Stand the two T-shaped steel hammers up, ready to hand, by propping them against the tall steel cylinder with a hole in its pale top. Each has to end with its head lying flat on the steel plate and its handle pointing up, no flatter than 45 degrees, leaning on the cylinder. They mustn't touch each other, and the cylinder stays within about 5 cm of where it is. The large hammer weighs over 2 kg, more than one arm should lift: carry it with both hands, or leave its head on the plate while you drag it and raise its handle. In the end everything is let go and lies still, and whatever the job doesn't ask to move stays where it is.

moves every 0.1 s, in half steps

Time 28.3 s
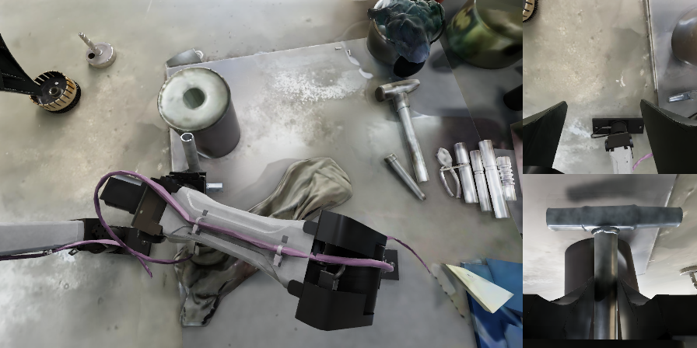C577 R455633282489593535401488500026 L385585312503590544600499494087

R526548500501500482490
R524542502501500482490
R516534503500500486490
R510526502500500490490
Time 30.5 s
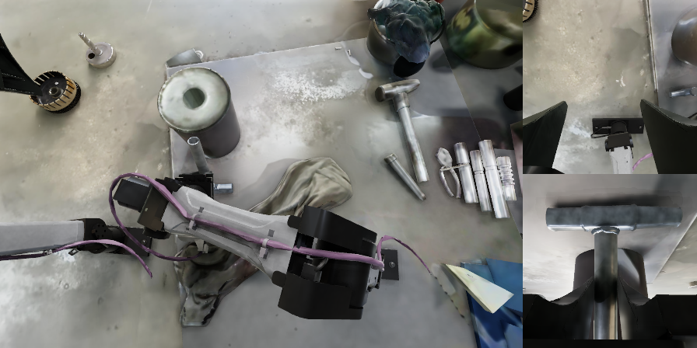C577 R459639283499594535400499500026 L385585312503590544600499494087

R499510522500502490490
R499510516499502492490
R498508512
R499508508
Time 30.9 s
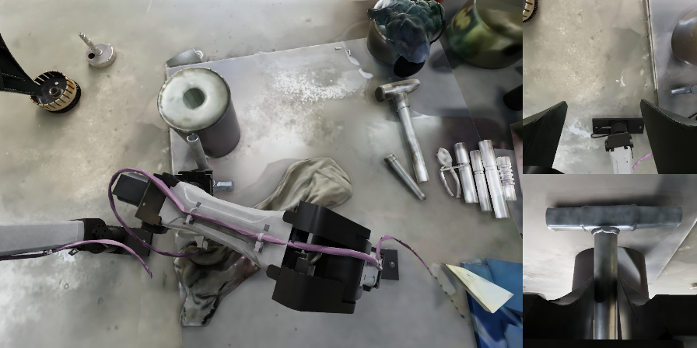C577 R459639285500594535400500500026 L385585312503590544600499494087

R499508508
R499508508
R499508508
R499508508
R499508508
R499508508
R499508508
R499506506
R501506504
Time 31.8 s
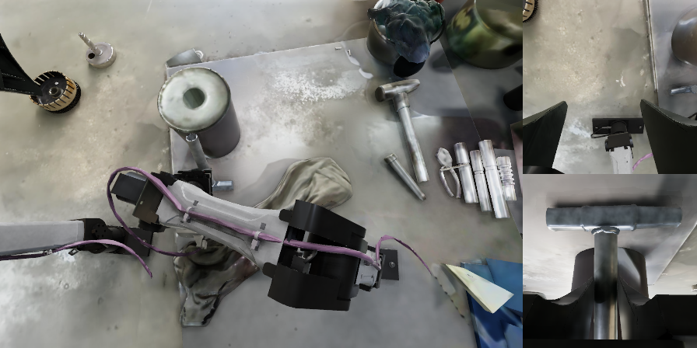C577 R458640285502594535400502500026 L385585312503590544600499494087

R501506504
R501506504
R501506504
R501506504
R501506504
R501504504
R502506502
R502504502
R502504502
R507518497495500495490
R512530490491500492490
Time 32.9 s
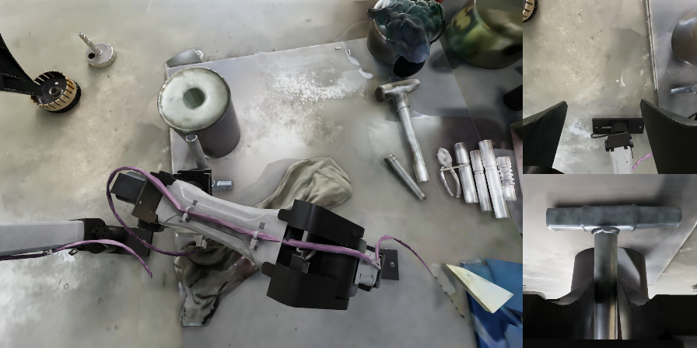C577 R458640285502594535400502500026 L385585312503590544600499494087

R512530490491500492540
R511528492491500494540
R512532488491500494540
R512540476487498492513
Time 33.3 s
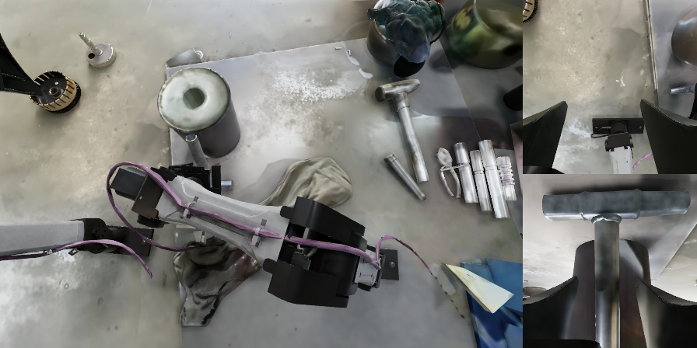C577 R459638288503592538400502502071 L385585312503590544600499494087

R507542469485496494509
R507542469483496493500
R507544467483496493500
R505544466483496493500
R507544467483496493500
R506530464483496495500
R504514460483496495500
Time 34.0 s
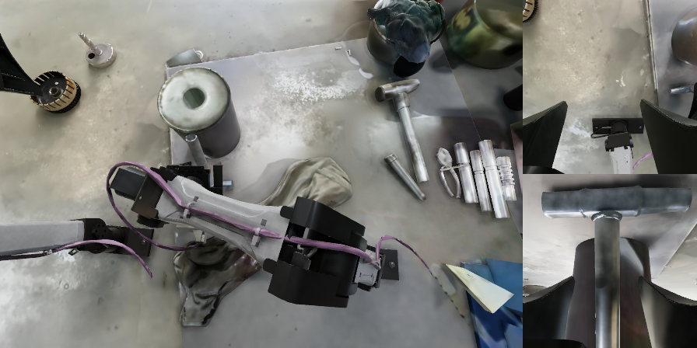C577 R459638288503592539400502502076 L385585312503590544600499494087

R500474449484496497506
R500442439486496498506
R503420432487498504507
R504410424486500510505
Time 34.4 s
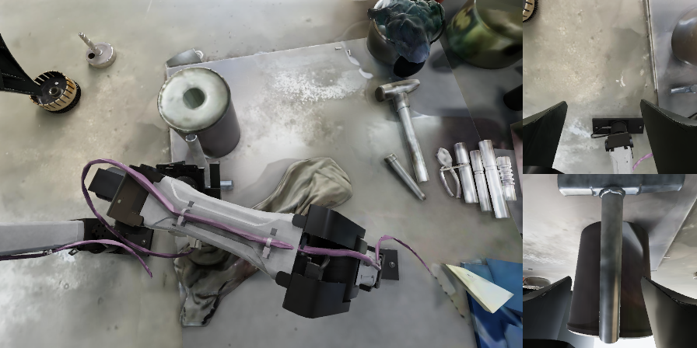C577 R459625285505592539400505502084 L385585312503590544600499494087

R535412435479508517500
R561420449472516522500
R600442467463526527500
R626464484455534529500
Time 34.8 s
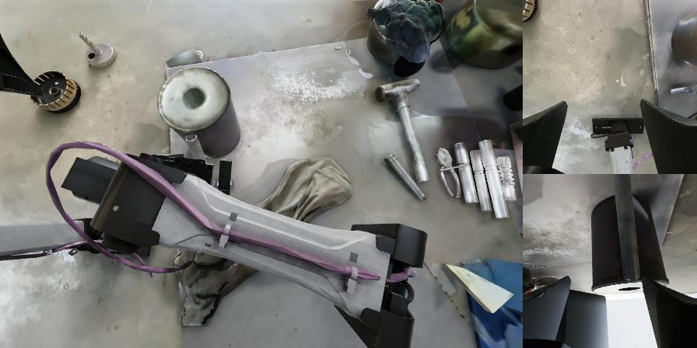C577 R470606284495593536401491511086 L385585312503590544600499494087

R648498497453544529500
R648524499451548529500
R639546502453552527500
R626554508459554528500
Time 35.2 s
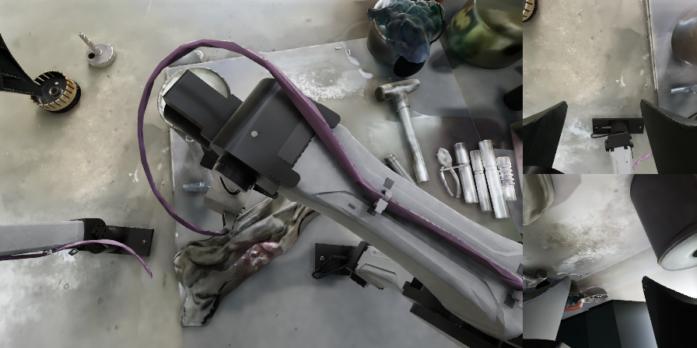C577 R498601294491595529412479543086 L385585312503590544600499494087

R616564508463558527500
R610568509465560527500
R602572510469562528500
R595574511472564526500
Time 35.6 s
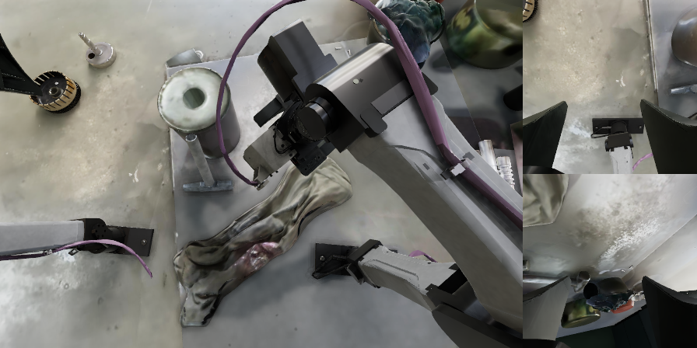C577 R522605304492595529437473573086 L385585312503590544600499494087

R590576508474564526500
R588576506476566526500
R583578503477566527500
R577580500479566529500
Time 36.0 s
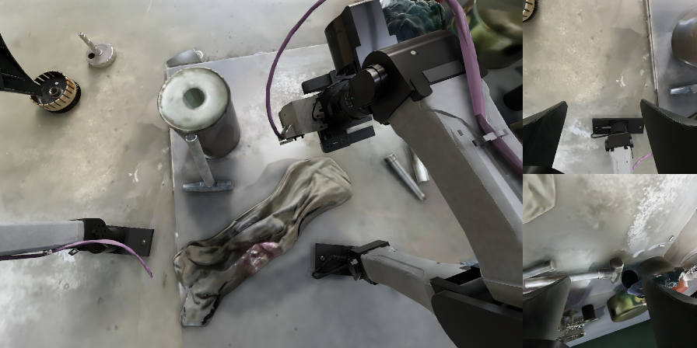C577 R543610312497595532473468591086 L385585312503590544600499494087

R571584499479566529500
R567590497477566531500
R561596496479568533500
R558596493480568535500
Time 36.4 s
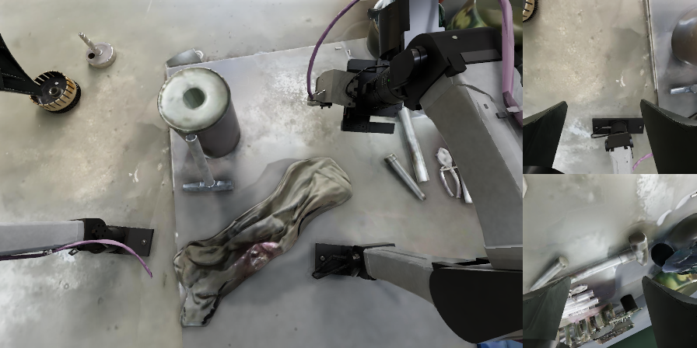C577 R562615317504594534512465593086 L385585312503590544600499494087

R550594492482568538500
R544594491484568540500
R535592494487568543500
R529586497491568543500
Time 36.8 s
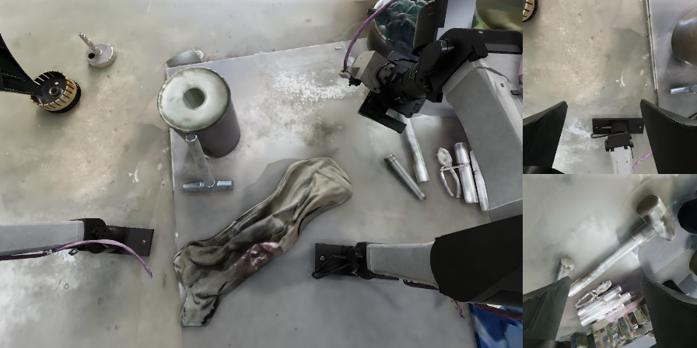C577 R578622319509594533550467580086 L385585312503590544600499494087

R520580501497568546500
R515576506498568548500
R506568511502568551500
R499564518504566551500
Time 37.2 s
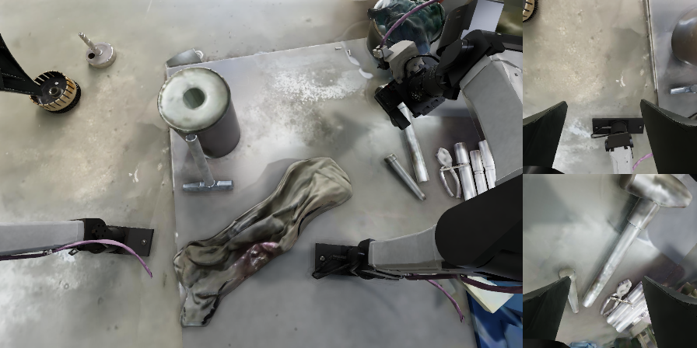C577 R589629321511594533580472553086 L385585312503590544600499494087

R487558518504556549500
R477554517505548547500
R466548513504534541500
R460542508502522537500
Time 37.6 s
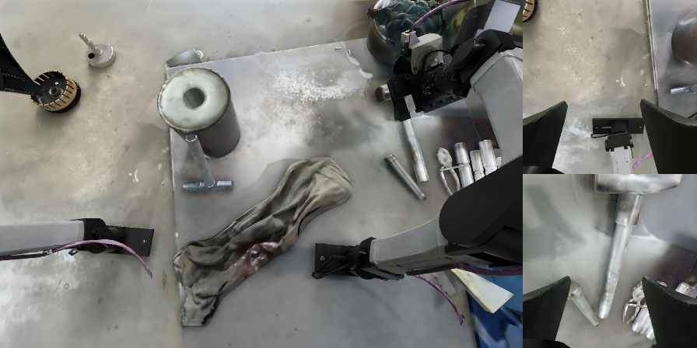C577 R593632324510593536593479529086 L385585312503590544600499494087

R455538505499510532500
R455538503498502528500
R455538501498498526500
R456538499496496526500
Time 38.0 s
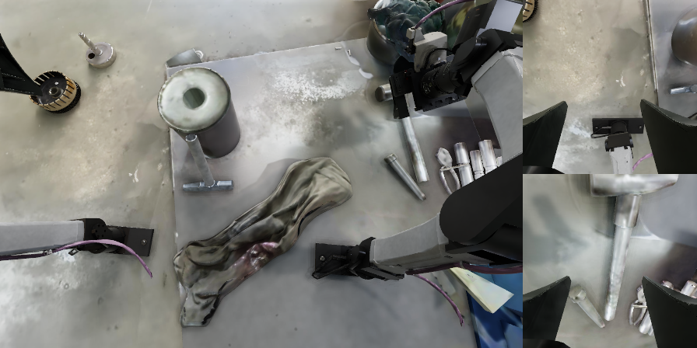C577 R593632324510593537595480524086 L385585312503590544600499494087

R456538499496494526500
R456538499496494526500
R454536497496494524500
R454536497496494524500
R454536497496494524500
R456536497496494524500
R456536497496494524500
R456536497496494524500
R456536497496494524500
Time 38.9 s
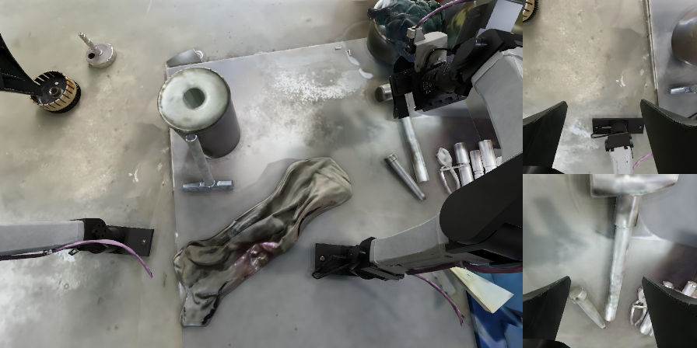C577 R593632324509593537595481523086 L385585312503590544600499494087

R500500500500500500500
R500500500
hold
R493500503
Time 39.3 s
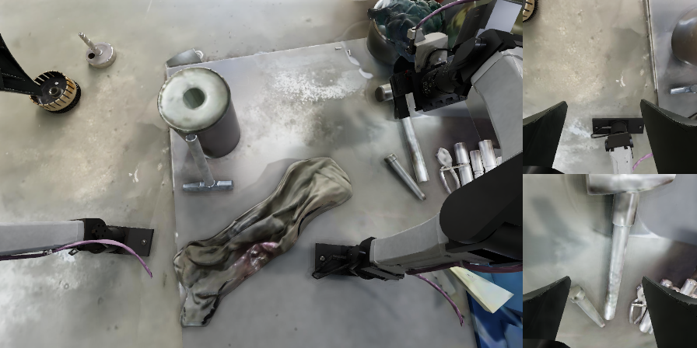C577 R594632324512593536595479522086 L385585312503590544600499494087

R489500504503496507500
R487500504503496507500
R487500504503496507500
R517528480490504515500
R566576430464518533500
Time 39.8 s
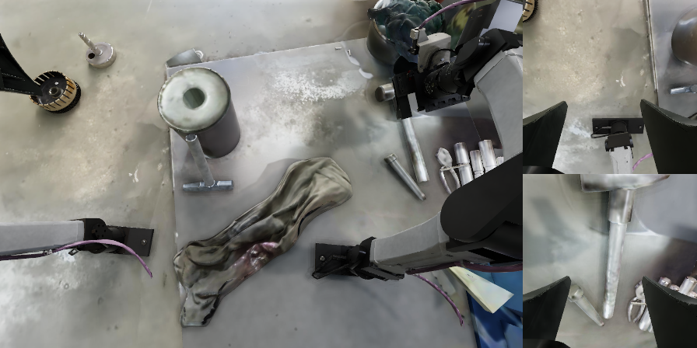C577 R598633322512594532596481519086 L385585312503590544600499494087

R580598405455524543500
R545580434470514536500
R495536481492498523500
R469500515506490515500
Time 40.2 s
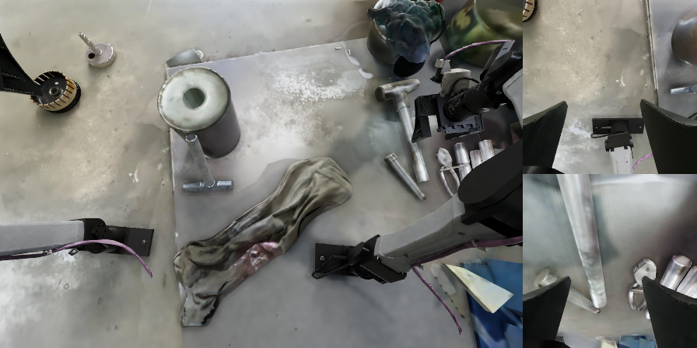C577 R611644310504599514600495507086 L385585312503590544600499494087

R465496517506488513500
R466500513506490513500
R466502509504490513500
R467502507504490513500
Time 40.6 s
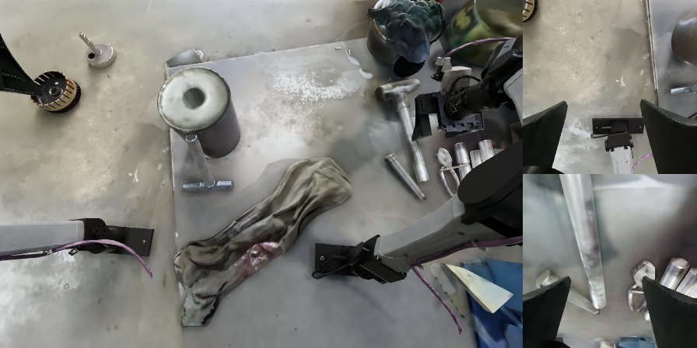C577 R610644310503599515600495508086 L385585312503590544600499494087

R467502507502492512500
R467502505502492512500
R467502507502492512500
R467502507504492513500
R467502507504492513500
R467502507502492512500
R467502505502492512500
R467502507502492512500
R469518505502492511500
R471534505500492510500
R467548503500492510493
R462560496496492512493
R459558489494492513495
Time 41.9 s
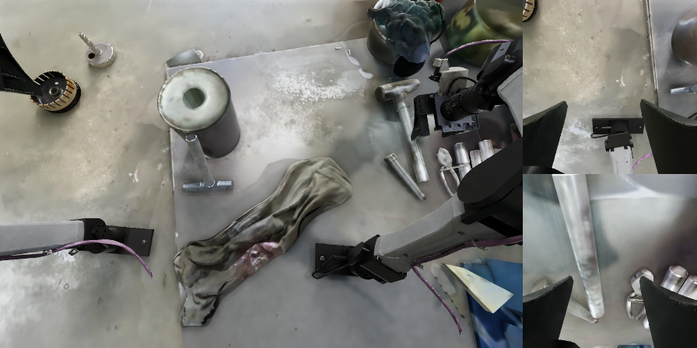C577 R611647312505598517599494509080 L385585312503590544600499494087

R461552492494492515500
R463548492494492513500
R462546494496492514500
R459546491496492515492
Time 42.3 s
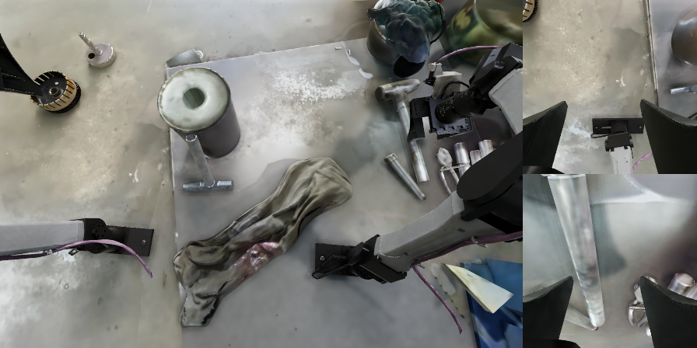C577 R611651312505598517599494509078 L385585312503590544600499494087

R459544491496492515492
R459544493496492515492
R459544493496492515500
R461542492496494515494
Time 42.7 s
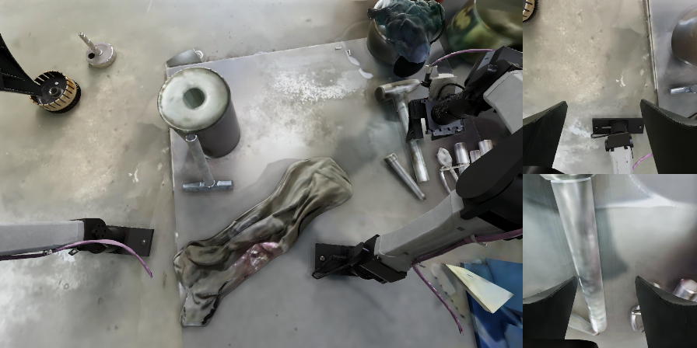C577 R610653313503598517599495509068 L385585312503590544600499494087

R463536490496494514496
R465530492496494514500
R467528491496494514500
R467526491496494512500
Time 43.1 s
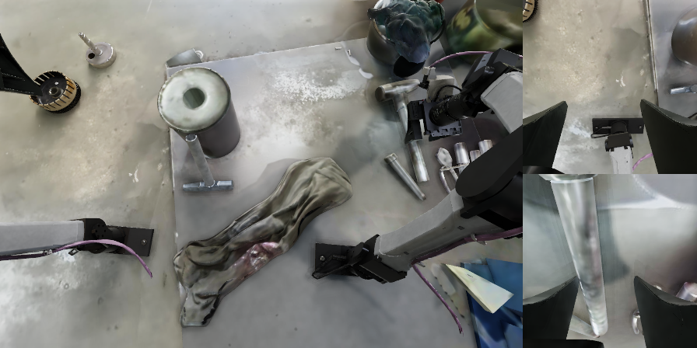C577 R609654312503599517599496510066 L385585312503590544600499494087

R467524493498494512500
R467524491496494512500
R467524491496494512500
R467524491496494512500
R467522491496494512500
R467522491496494512500
R467524491496494512500
R467524491496494512500
R467522491496494512500
R467522491496494512500
R500500500500500500500
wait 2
R493500503
R486506502499496504500
R472518498498494510500
R464524494498492514500
R467524493498494514500
R469524491496494514500
R469524491496494512500
R469524493496494512500
R469522491496494512500
R469522491496494512500
R469522491496494512500
R469522491496494512500
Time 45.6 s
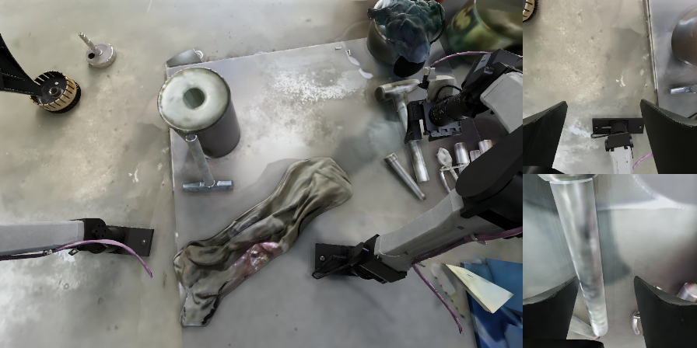C577 R609655312503599517599496509066 L385585312503590544600499494087

R469522493496494512500
R471520493498494512500
R478516497498496510500
R482512497499496508500
